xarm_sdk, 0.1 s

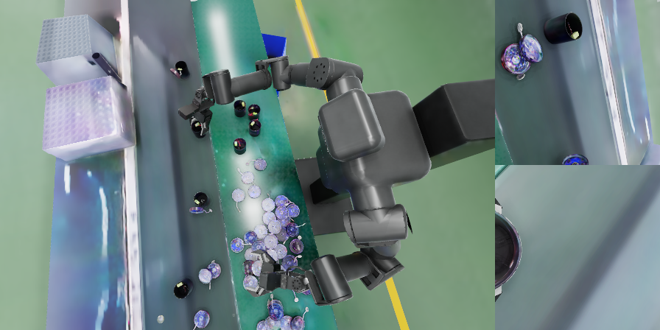R 518 -297 73, 37 34 -87, 67 -74 -1, 61. L 358 331 172, 80 -21 -57, -26 -96 -2, 107. Camera 339 204 1071, -3 -28 -96, -99 12 0
right.set_servo_cartesian([518.0, -297.3, 72.9, -179.6, -29.9, 41.9])
right.set_gripper_position(486)
left.set_servo_cartesian([357.7, 331.0, 172.4, -178.3, -55.4, -16.7])
left.set_gripper_position(850)

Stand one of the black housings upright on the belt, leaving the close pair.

right.set_servo_cartesian([554.0, -285.4, 60.3, -180.0, -30.1, 41.2])
right.set_gripper_position(380)
